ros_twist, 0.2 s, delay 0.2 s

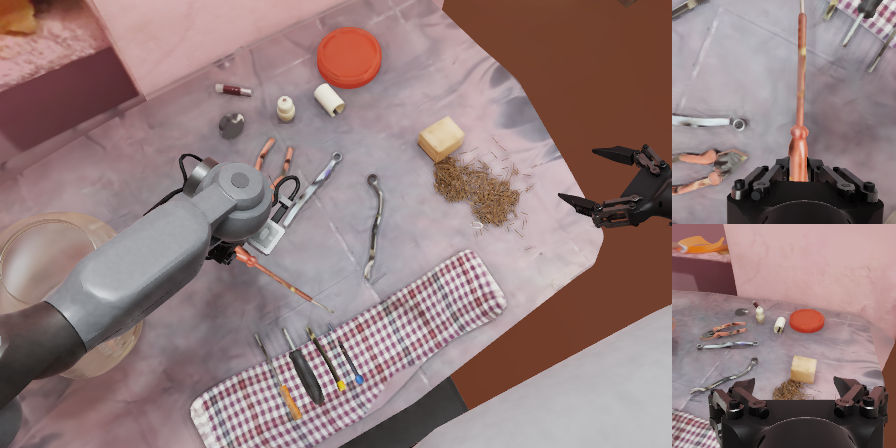R 301 -448 257, 75 33 -56, 40 -92 -1, 89. L 477 40 78, 11 6 -99, -51 86 0, 21. Camera 124 30 1110, 29 -15 -95, -45 -89 0

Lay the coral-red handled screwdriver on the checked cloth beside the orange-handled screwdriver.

right_twist: {linear: {x: 0.000, y: 0.000, z: 0.000}, angular: {x: 0.00, y: 0.00, z: 0.00}}
right_gripper: {position: 0.089}
left_twist: {linear: {x: -0.183, y: -0.007, z: 0.013}, angular: {x: -0.56, y: 0.52, z: 1.27}}
left_gripper: {position: 0.000}
